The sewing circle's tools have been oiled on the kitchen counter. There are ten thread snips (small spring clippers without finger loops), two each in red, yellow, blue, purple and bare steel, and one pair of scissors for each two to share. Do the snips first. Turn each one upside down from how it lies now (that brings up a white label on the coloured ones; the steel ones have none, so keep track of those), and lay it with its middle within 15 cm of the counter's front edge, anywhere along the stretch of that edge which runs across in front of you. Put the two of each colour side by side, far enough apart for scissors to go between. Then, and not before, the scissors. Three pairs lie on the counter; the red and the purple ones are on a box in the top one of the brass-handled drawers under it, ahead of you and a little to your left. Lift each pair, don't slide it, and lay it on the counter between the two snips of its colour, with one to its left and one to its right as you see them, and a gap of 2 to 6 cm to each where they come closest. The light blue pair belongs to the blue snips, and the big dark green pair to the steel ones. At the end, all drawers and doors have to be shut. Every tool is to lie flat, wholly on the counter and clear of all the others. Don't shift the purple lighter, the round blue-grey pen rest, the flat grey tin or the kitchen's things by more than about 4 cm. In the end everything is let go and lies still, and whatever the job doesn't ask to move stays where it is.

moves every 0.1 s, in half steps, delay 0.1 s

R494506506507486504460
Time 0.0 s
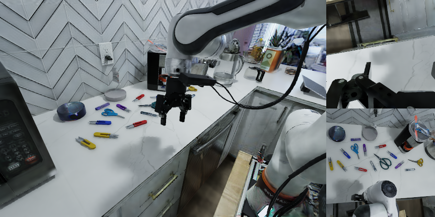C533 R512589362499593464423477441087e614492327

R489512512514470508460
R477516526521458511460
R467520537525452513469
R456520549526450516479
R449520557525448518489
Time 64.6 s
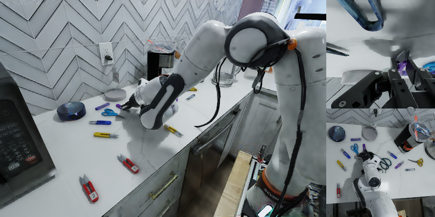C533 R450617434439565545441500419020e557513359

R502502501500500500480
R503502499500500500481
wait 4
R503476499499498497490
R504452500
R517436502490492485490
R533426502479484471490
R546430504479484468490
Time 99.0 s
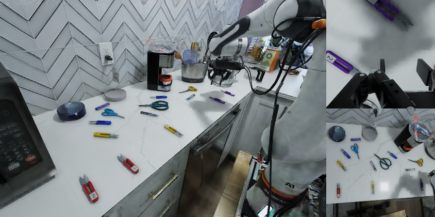C533 R586601490500599513400500497052e599499366

R462500503513442500500
R462500503513444500500
R462498503512444502500
R464498503512444502500
R466498504512444502500
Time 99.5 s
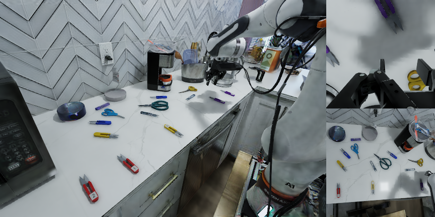C533 R577601488493599515408499462052e599498365

R467500503512444502500
R469500504513444505500
R468500505513444505500
R468500505513444505500
R468500505512444504500
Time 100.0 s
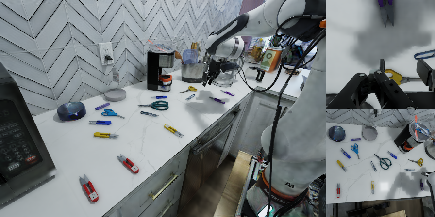C533 R570601486483597515428498431052e598498364

R468502505512444504500
R467502503509444505500
R468504501506444506500
R469506504506444506500
R467506507504444505500
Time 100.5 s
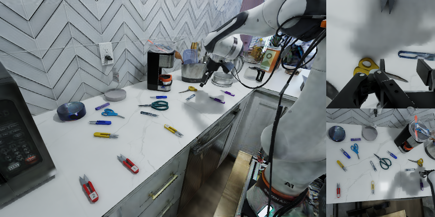C533 R564601484476596512454500411052e598498364

R467506512503444506500
R465506515503444506500
R466508518502444508500
R467510519502444508500
R469512520502444508500
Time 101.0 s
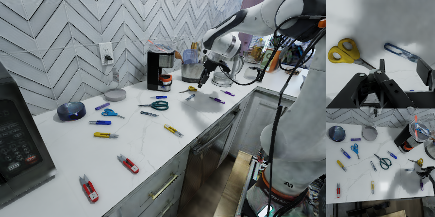C533 R557602480469595502492500400052e598499367

R478510524502460505500
R481510524502462505500
R482510522499460506500
R486508522499464506500
R487510525499460506500
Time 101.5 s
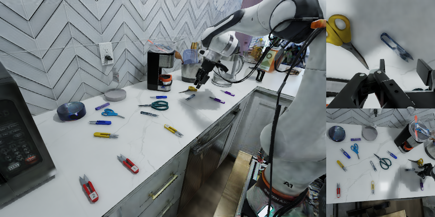C533 R553602479466594495515500401052e598502372

R488512523499456506500
R488516523499450506500
R492518523499446506500
R499518527501460503500
R505518530500476500500
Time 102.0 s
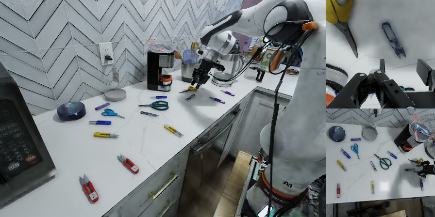C533 R550603478464592483544501410052e598505378

R507516529501488498500
R509512525500494496500
R509510521500496496500
R509510521501496494500
R507510517
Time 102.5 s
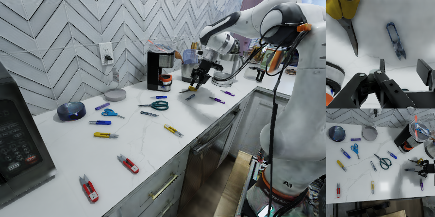C533 R551603480465592482547501412052e598507381

R504508514
R501506507
hold
hold
R499496497
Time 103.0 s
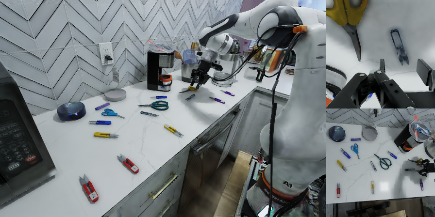C533 R551605482466592482548500412052e598509383

R500496496
R500498496
R500498496
R500498496
R502498496
R502498496
R502498496
R502520496492502514500
R502538496486502526500
R500540500487502529500
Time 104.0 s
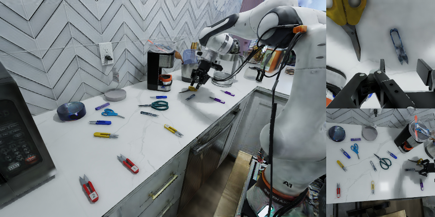C533 R552606481463590479547498412052e600510384

R499548506487500532500
R495546509489498533500
R488540510489496533500
R486532513490496531500
R486522518496498525500
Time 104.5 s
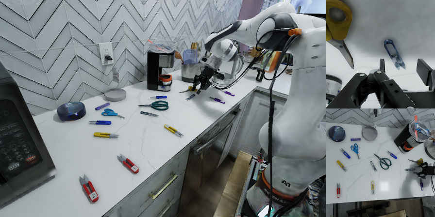C533 R553613480451583472546497411052e603513389

R485518519497498523500
R486514518497498523500
R487514516496498525500
R489514517498498521500
R490514515500498518500
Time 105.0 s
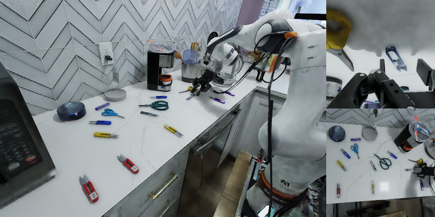C533 R553616480444577468546497411052e605517393

R490510515501498514500
R488506514502498513500
R488504514503498511500
R488502514503498511500
R489504512503498511500
